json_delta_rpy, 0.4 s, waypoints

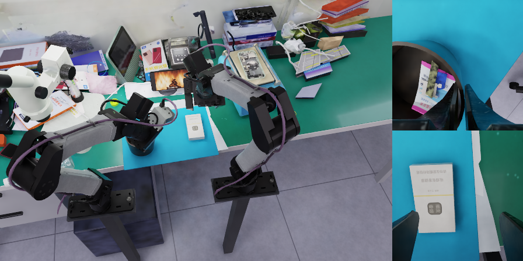R 272 -135 112, 51 -2 -86, -3 -100 1, 76. L 170 64 64, 31 -41 -86, -85 -53 -6, 6. Camera -451 -8 1037, 56 -8 -83, -14 -99 0

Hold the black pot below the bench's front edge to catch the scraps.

{"right": {"position": {"x": -4.9, "y": -6.2, "z": 22.3}, "rotation": {"roll": 0.7, "pitch": 0.8, "yaw": 2.4}, "grip": 0.88}, "left": {"position": {"x": 5.5, "y": -11.4, "z": -2.0}, "rotation": {"roll": -2.9, "pitch": 0.3, "yaw": -2.2}, "grip": 0.30}}
